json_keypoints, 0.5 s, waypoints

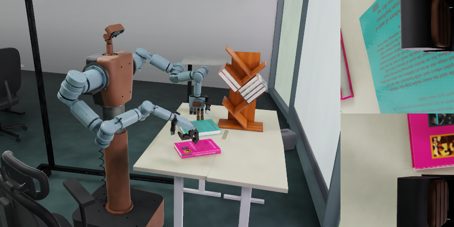R 478 -112 117, -41 -6 -91, -91 -5 42, 107, tips -78 -55 120, -106 -173 114, -83 -188 109, -14 -82 63, 5 -92 54. L 492 318 88, 35 -82 -44, -46 26 -85, 126, tips -79 53 119, -110 195 100, -83 205 98, -12 83 62, 8 92 53. Camera 980 -1679 856, -32 88 -34, 94 34 0
{"right": {"points": [528.1, -105.2, 225.6, 535.9, -108.9, 90.2, 421.1, -115.4, 142.9], "thumb": [-78.4, -54.6, 120.2], "index": [-106.0, -173.2, 113.6], "middle": [-82.9, -188.0, 108.7], "ring": [-14.1, -82.0, 62.8], "little": [5.5, -92.1, 53.7]}, "left": {"points": [449.6, 416.3, 140.8, 458.8, 336.7, 25.3, 525.5, 298.3, 149.7], "thumb": [-79.3, 52.8, 119.0], "index": [-109.6, 195.3, 100.2], "middle": [-83.2, 205.0, 98.2], "ring": [-12.2, 82.8, 61.7], "little": [8.3, 91.5, 52.9]}}

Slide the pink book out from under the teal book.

{"right": {"points": [528.1, -110.3, 231.7, 542.3, -113.4, 93.1, 414.0, -120.5, 152.4], "thumb": [-78.9, -51.7, 121.3], "index": [-110.4, -180.7, 110.1], "middle": [-87.1, -195.3, 104.8], "ring": [-14.1, -82.0, 62.6]}, "left": {"points": [451.7, 405.1, 150.8, 456.5, 332.3, 24.8, 531.7, 284.0, 163.6], "thumb": [-80.7, 48.3, 120.3], "index": [-115.7, 206.3, 90.9], "middle": [-89.8, 217.7, 87.4], "ring": [-12.1, 82.4, 61.0], "little": [8.3, 91.5, 52.8]}}
